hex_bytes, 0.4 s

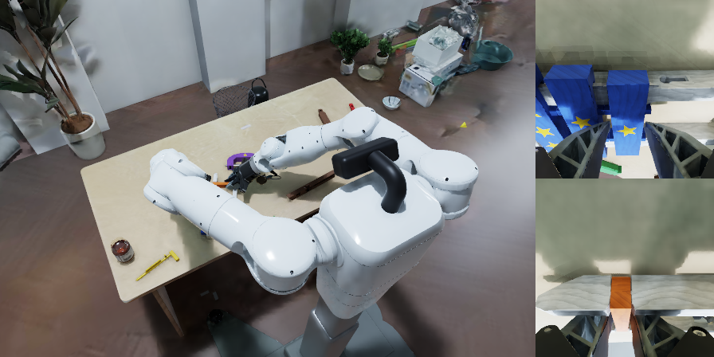R -148 1080 832, -71 70 1, -1 0 -100, 12. L -162 1066 711, 49 87 0, 0 0 100, 30. Camera 1099, 0 78 62, 100 0 0

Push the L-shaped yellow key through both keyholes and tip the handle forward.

800800800800800800FFF7FD7CB72F7FD81F7B6990
